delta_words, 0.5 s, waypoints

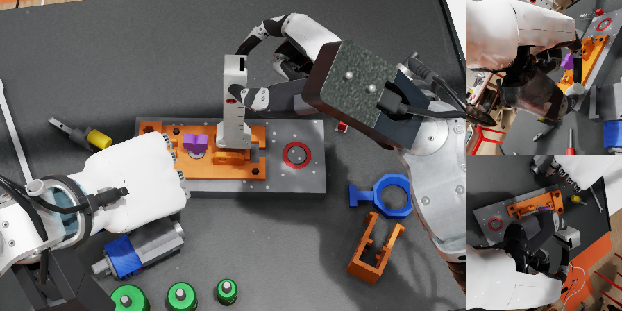R 2 557 318, -86 50 3, 4 0 100, 22, tips 11 85 182, 0 123 182, -11 82 116, -28 85 117, -46 87 119. L -100 683 229, -17 96 22, -92 -8 -39, 15, tips 6 -86 182, -4 -119 178, -16 -83 118, -33 -83 117, -51 -87 118. Camera 769, 0 92 39, 100 0 0

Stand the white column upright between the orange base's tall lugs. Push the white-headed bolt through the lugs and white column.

R left 4 up 2 near 2 tipaway 1 ccw 1 close 22t500500500i500500500 L right 55 down 10 away 4 tipaway 14 cw 15 tipright 3 close 15t500500500
